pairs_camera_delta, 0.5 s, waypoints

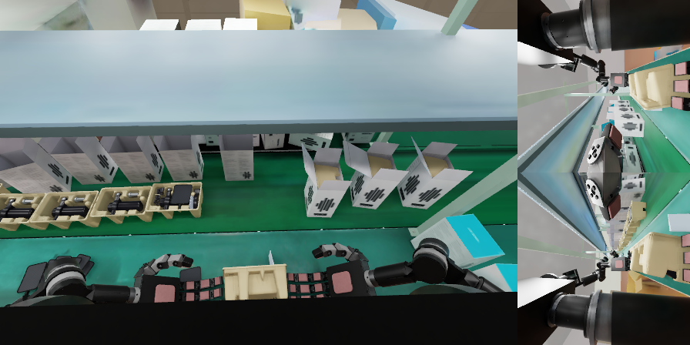R 159 290 704, -61 -47 64, -67 73 -10, 117, tips -38 84 167, 74 206 222, 73 228 193, 70 251 164. L -188 307 687, 47 -58 67, -76 -65 -3, 117, tips -33 -92 163, 57 -214 208, 56 -234 177, 53 -257 149. Base. Camera 938, 1 -61 -79

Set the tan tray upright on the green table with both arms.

R: position x=+0 y=+20 z=-15 rotation rx=-1.3 ry=+0.7 rz=+0.6 thumb thumb_x=+0 thumb_y=+0 thumb_z=+0 index index_x=+0 index_y=+0 index_z=+0 middle middle_x=+0 middle_y=+0 middle_z=+0 ring ring_x=+0 ring_y=+0 ring_z=+0 | L: position x=+0 y=+17 z=-13 rotation rx=-1.2 ry=+0.3 rz=+0.5 grip=-1 thumb thumb_x=+1 thumb_y=+0 thumb_z=+0 index index_x=+0 index_y=+0 index_z=+0 middle middle_x=+0 middle_y=+0 middle_z=+0 ring ring_x=-1 ring_y=+0 ring_z=+0 | base forward=+0 left=+0 turn_left=+0.0
